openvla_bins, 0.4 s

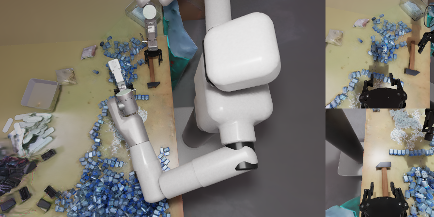R -46 -241 1101, 6 80 60, -100 9 -3, 50. L -190 -103 1013, -24 -31 92, 92 -36 12, 47. Camera 1080, 0 -31 -95

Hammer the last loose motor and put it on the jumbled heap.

128 128 128 128 128 128 183 131 137 120 129 127 127 183
